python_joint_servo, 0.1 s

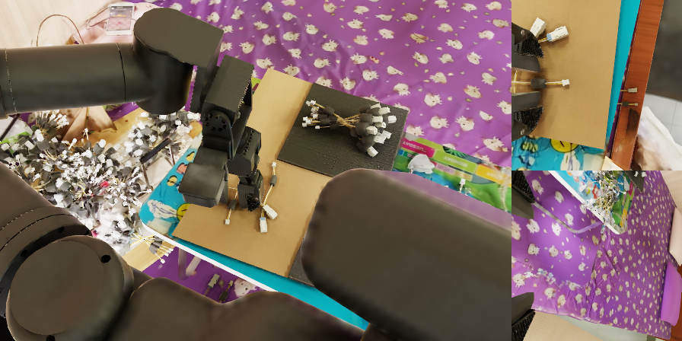R joints 48 -30 -85 -147 -51 64 55, 265 -424 158, 72 36 -60, 42 -91 -3, 82. L joints 77 101 70 -122 -13 -34 -77, 325 291 21, 0 0 -100, -20 98 0, 24. Camera -73 44 722, 54 28 -80, 46 -89 0
right.servo_j([0.841, -0.531, -1.491, -2.572, -0.886, 1.116, 0.959])
right.gripper.move(0.082)
left.servo_j([1.336, 1.766, 1.216, -2.124, -0.228, -0.587, -1.350])
left.gripper.move(0.024)

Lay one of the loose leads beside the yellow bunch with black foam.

left.servo_j([1.339, 1.764, 1.213, -2.127, -0.232, -0.577, -1.350])
left.gripper.move(0.000)
